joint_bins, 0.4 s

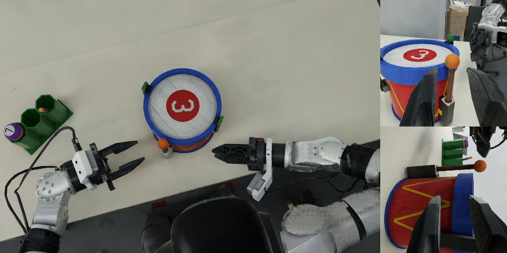R joints -47 -92 79 -31 -28 -21 -25, 194 -58 123, 32 92 -24, 21 17 96, 25. L joints -12 73 -28 -6 -71 -23 -61, 226 104 163, 17 -99 2, -98 -17 4, 29. Camera 86 30 932, 21 -5 -98, -24 -97 0

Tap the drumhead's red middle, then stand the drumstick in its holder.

128 128 128 128 128 128 128 82 136 138 136 131 116 125 116 94
